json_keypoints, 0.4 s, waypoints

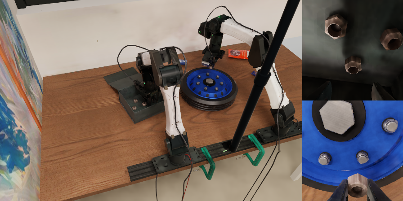R 419 -100 142, -2 -1 -100, 73 69 -2, 20. L 334 254 51, -18 -7 -98, 38 -93 0, 41. Camera -487 511 912, 68 -21 -70, -29 -96 0
{"right": {"points": [421.9, -98.9, 261.6, 405.0, -113.5, 142.1, 433.9, -86.2, 141.3]}, "left": {"points": [356.0, 262.8, 168.7, 345.9, 225.9, 50.9, 322.7, 282.5, 51.0]}}

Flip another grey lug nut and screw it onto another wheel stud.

{"right": {"points": [425.5, -93.5, 251.2, 411.2, -105.8, 131.6, 434.8, -83.2, 130.9]}, "left": {"points": [353.7, 261.3, 150.3, 343.8, 224.0, 32.5, 320.0, 281.6, 32.7]}}
